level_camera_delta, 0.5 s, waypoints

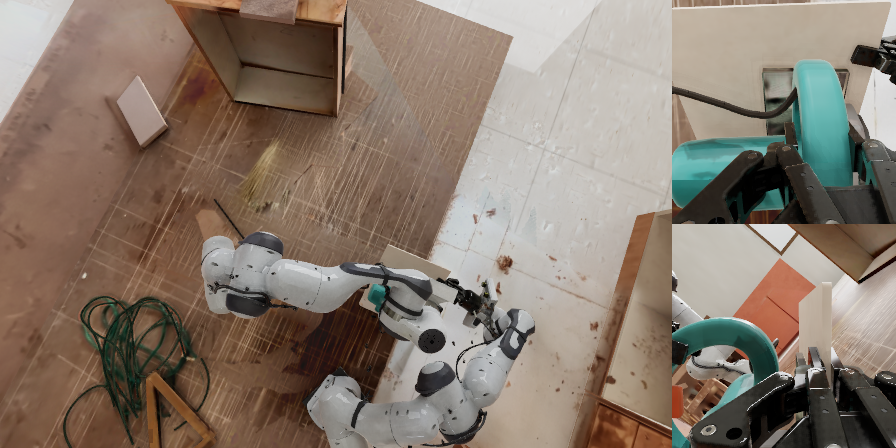R 374 1319 3, -82 -16 55, 25 77 59, 8. L 272 1214 -46, 14 94 30, 92 -1 -40, 37. Camera 1501, -1 99 16, 100 1 0

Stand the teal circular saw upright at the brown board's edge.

R525622559447500523492 L550594614447500524463
